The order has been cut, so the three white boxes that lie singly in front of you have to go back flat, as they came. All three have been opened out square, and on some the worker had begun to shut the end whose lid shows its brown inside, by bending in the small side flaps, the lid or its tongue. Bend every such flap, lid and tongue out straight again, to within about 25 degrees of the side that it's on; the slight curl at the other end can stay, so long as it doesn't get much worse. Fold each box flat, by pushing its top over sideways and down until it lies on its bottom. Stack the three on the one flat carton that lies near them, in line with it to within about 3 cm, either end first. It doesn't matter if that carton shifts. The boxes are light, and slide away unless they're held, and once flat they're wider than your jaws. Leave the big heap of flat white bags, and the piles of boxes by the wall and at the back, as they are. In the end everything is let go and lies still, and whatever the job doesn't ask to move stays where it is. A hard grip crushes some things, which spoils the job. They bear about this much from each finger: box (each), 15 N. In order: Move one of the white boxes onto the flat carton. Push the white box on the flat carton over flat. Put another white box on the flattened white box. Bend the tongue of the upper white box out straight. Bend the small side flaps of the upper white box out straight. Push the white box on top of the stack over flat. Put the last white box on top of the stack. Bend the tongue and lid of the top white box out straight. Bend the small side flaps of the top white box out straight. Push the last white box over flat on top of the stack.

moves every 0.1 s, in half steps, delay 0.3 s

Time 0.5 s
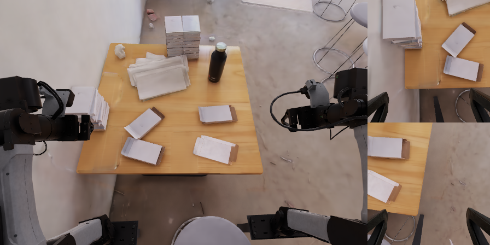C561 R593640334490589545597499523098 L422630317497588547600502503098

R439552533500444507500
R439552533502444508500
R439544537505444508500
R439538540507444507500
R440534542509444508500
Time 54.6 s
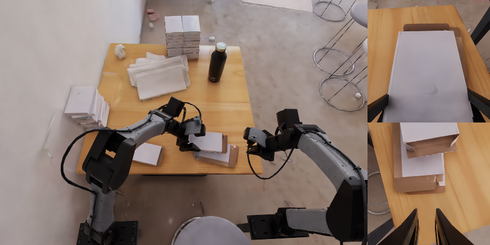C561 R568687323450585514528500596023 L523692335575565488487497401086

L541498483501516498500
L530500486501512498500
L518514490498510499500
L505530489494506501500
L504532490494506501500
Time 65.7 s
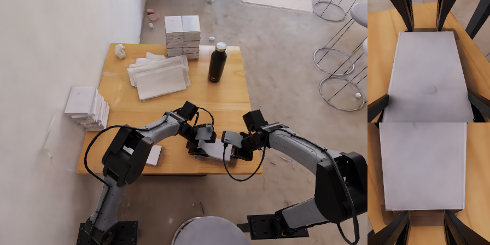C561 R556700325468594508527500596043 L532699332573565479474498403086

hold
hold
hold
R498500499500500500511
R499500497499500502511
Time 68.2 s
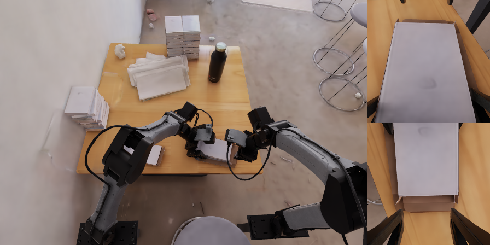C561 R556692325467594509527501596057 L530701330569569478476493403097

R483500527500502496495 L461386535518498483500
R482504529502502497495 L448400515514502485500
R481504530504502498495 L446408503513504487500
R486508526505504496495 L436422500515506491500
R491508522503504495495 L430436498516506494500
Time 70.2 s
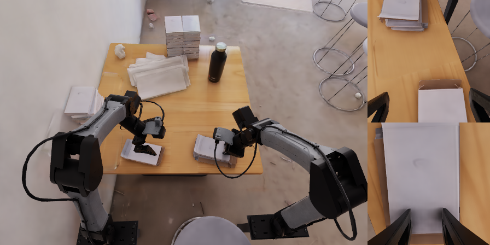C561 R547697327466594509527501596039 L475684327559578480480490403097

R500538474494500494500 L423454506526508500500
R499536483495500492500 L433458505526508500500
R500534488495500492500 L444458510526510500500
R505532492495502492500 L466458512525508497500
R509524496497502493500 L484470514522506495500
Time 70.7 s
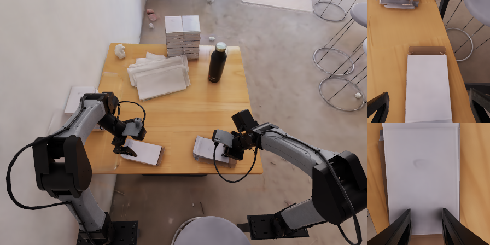C561 R545698325465593510526499596039 L458682325556581481479491403097

R512520496497502493500 L497480517520506494500
R512518496497502493500 L502486515516504494500
R512518496495502492500 L503492514513502494500
R512518496495502492500 L504498509511500493500
R511516498497502493500 L504500509509500494500
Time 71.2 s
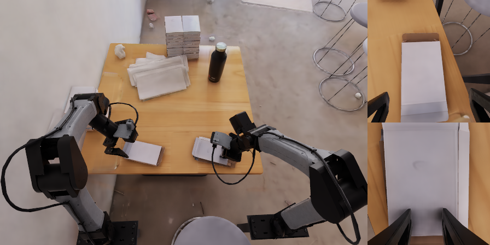C561 R544700324465593510526500596039 L453682325554582481475494403097

R508510498499500494500 L504500509507500493500
R507506497 L504502512507500493500
R507506497 L505502510507500493500
R507506497 L504496509509500494500
R504506498 L504490512509500494500
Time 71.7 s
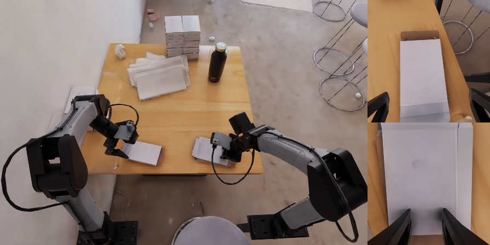C561 R545701324466594509527500596039 L453685324554582481475494403097

R502506497 L504488512510500492500
R502504497 L503488514510500492500
R504504498 L503486514510498492500
R504504498 L506486513509498494500
R502504497 L506488509506498494500
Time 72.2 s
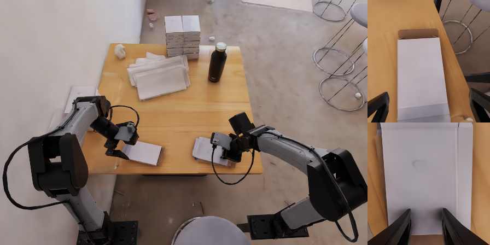C561 R545702324467594509527500596039 L453686324554582480474494404097

R502504497 L505488508505500496500
R502504497 L503490507
R504504498 L501492506
R504504498 L500492504
R501504498 L500492504
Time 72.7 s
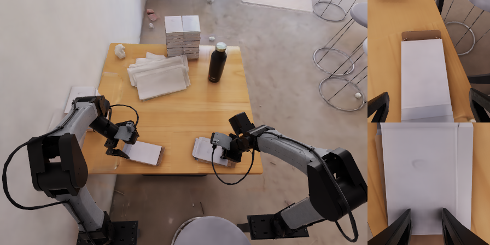C561 R545702324467594509527500596039 L453685325557580482474497403097

R501504498 L500492504
R501504498 L500494504
R501504498 L500494504
R501504498 L499494502
R502504497 L499494502
R504504498
R504504498
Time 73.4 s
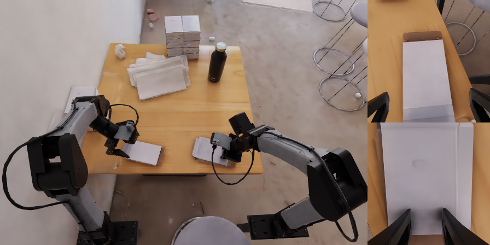C561 R545702324467594509526500596039 L453685325557580483474498403097

R502502497
R501502498
R497490501 L503512499497496501500
R495478504 L507524500496492500500
R496470507503502499500 L507534497496492500500
R493462507 L505542489491492499500
R507442511506502509500 L505546484491494499500
R522424514508502514500 L505550484492496497500
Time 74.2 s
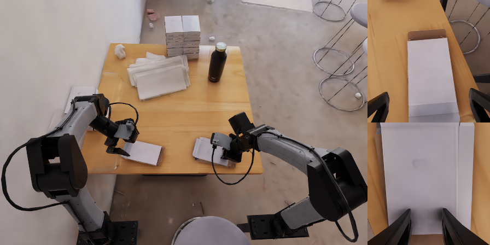C561 R546702323469595508526501597039 L453686328556582487476501403097

R539420513512500522495 L505546482489496498500
R544418516517498530495 L506540480488498497500
R540428504515494533495 L507538481488498497500
R531436503516492534495 L507538481488498497500
R520440510518490535495 L506538480485498498500
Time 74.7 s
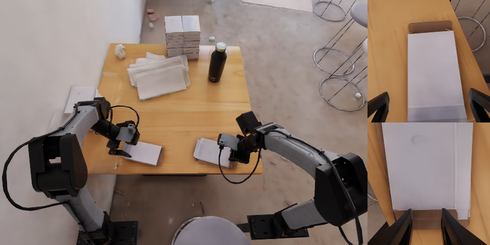C561 R556697321471596505530504595035 L453690328556582490477503403097

R511438516522490533495 L507536478485498498500
R504440519521492530495 L506536480485498498500
R500442519521492527500 L506536480485498498500
R497444519520494524500 L506536480485498498500
R490448520519494522500 L506534480485498498500
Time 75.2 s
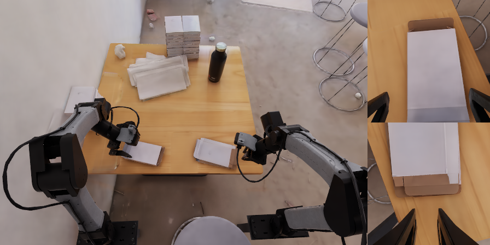C561 R566694319461592506530507595026 L453692328556582490477504403097

R492448521520494520500 L507534478485498498500
R493448522520496520500 L507534478485498498500
R498448525522498518500 L507532478485498498500
R498448525522496518500 L503524483488498497500
R495448523520496517500 L503512492494498498500
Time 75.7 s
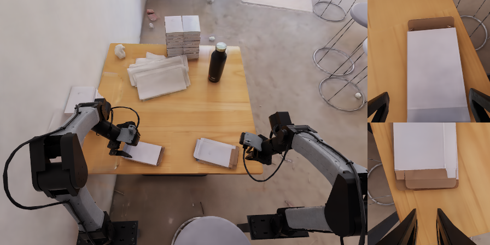C561 R569693319457590506527507596026 L453693328556582489477503403097

R489450524521496516500 L502504497
R484450525521498516500
R484450525519500515500
R485452524519500515500
R487452525519500515500
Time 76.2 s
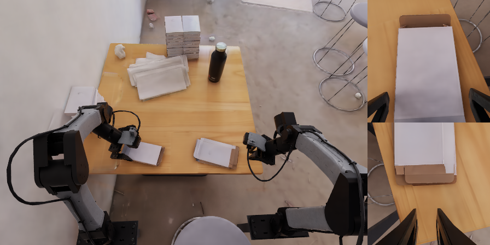C561 R570692319455589506526506596026 L454696325557581486478498402097

R486458522516500512500
R490470520511500509500
R493480515507500504500
R498488511
R500494507
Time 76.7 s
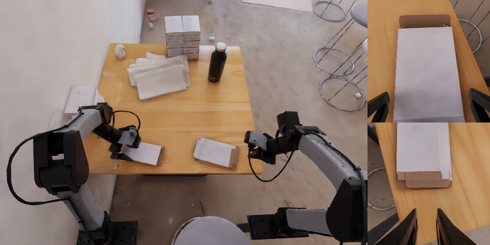C561 R569688320450586511526502597026 L454696325557581486478498402097

R500498504
R502500501
hold
hold
L502506501
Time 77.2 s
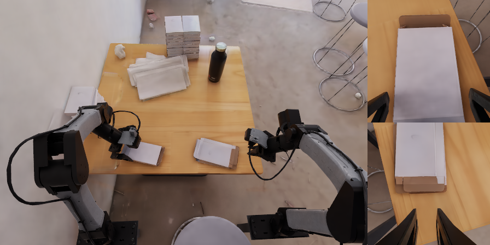C561 R568686322449585513526501597026 L454696325557581486478498402097

L501514503
L500518500
L501520498
L499516497
L499516497
L501516498
L501512498
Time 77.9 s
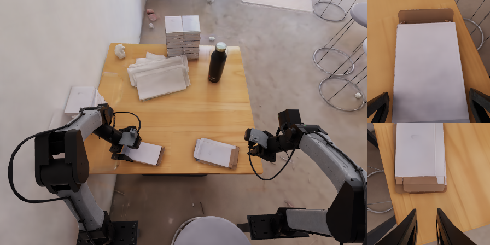C561 R568686322449585513526501597026 L454699326557581486478499402097

L501508498
L500504500
hold
hold
hold
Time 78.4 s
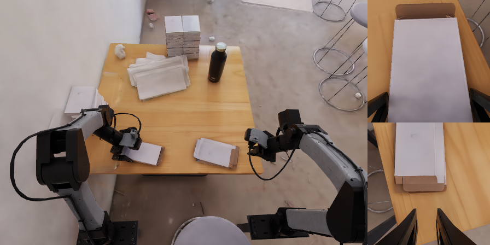C561 R568686322450585513526501597026 L454701326557581486478499402097

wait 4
L499500502500500500495
L499500502500500500495
L499500502500500500495
L501498503502500501495
L501498503502500501495
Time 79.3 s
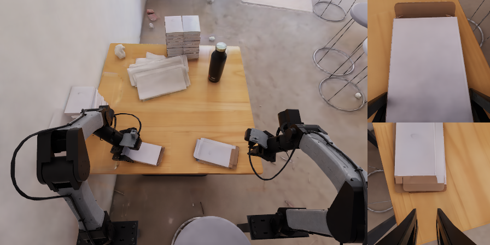C561 R568686322450585513526501597026 L454701326557581486478498402093

L499498502500500500495
L499498502500500500495
L499498502503500499495
L501498503503500499495
L500498500500500500495
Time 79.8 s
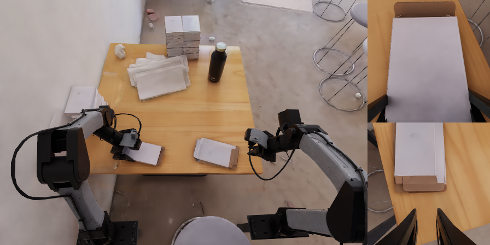C561 R568686322450585513526501597026 L454701326557581485479498402086

L500498500500500500508
hold
hold
hold
L502462508504500500500
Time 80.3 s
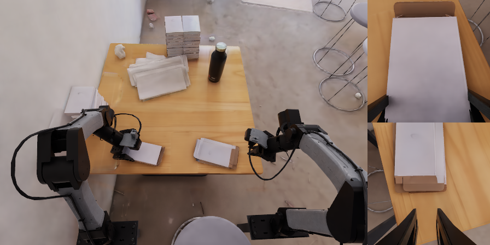C561 R568686322450585513526501597026 L454701326557581486479498402085

L504426517509500501500
L503428514509500501500
L505444508507500500500
L508468495500500500500
L507480493
L507482497
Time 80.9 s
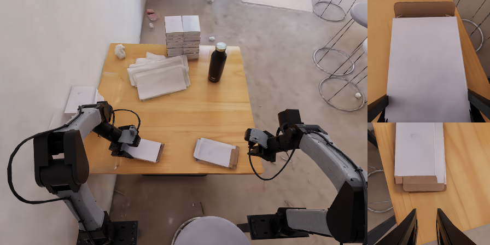C561 R568686322450585513526501597026 L454694327557581487479500402085

L506484499
L506482499
L506482499
L507482500
L505484503
L502488504
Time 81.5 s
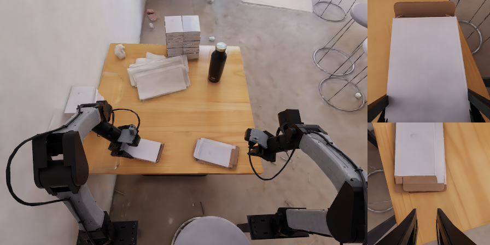C561 R568686322450585513526501597026 L454694326557581485479497402085

L501494503
hold
hold
hold
L525504497498502499500
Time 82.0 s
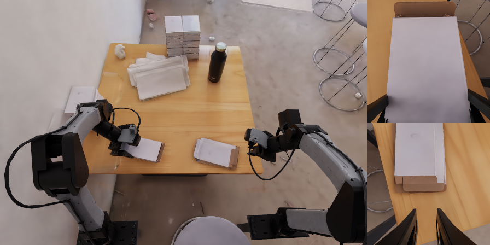C561 R568686322450585513526501597026 L455692326557581487479499402085

L551510494
L573502501
L579496505500500500500
L579492510500498500500
L555494511
L556502512498494499500
L564510512496494500500
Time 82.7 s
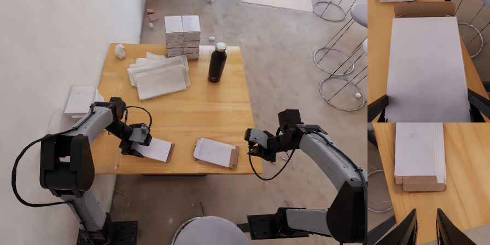C561 R568686322450585513526501597026 L469691327556581485474500403085

L580516508493498500500
L559518504490498501500
L558524506489496502500
L563526509492496505500
L578524511494496506500
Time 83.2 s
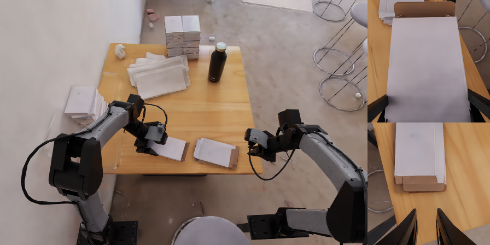C561 R568686322450585513526501597026 L483689328556581485473501404085

L583528510494496506500
L580532513493494507500
L578536511494494510500
L577538513495494508500
L577540513495492508500
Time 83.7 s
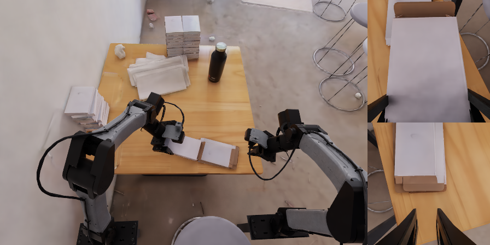C561 R568686322450585513526501597026 L499689329556581484472500404085

L577542513495492508500
L550540510495492508500
L548538509496494507500
L548536514496494507500
L552538514497496505500
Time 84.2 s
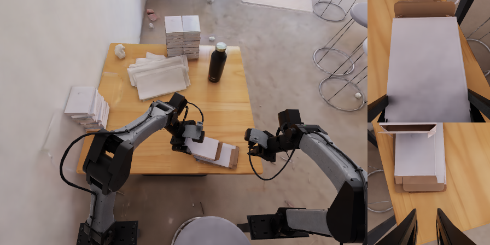C561 R568686322450585513526501597026 L517691330556581483472499404085

L547540508497496505500
L531540508497496505500
L534522510498496503500
L542506508
L532510506
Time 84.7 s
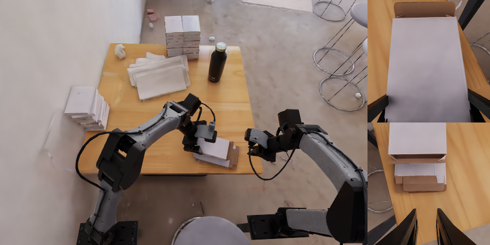C561 R568686322450585513526501597026 L527691331556581483473498404085

L513522501497498505500
L496538502496496507500
L492542505495496508500
L491542504495496508500
L491542506497498508500
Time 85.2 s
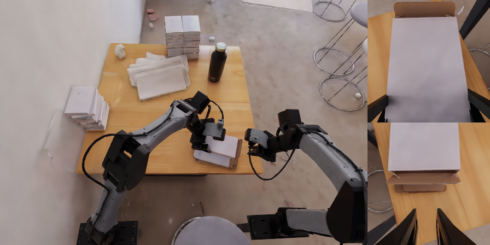C561 R568686322450585513526501597026 L533687331558580484473501404085

L492538505497498508500
L492526505
L495514504
L496504502
L498504499
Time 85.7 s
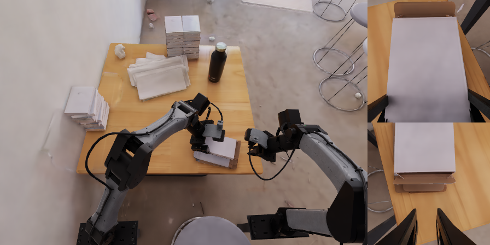C561 R568686322450585513526501597026 L532691331555581483474498403085

L499504497
L499504497
L497504498
L498502499
hold
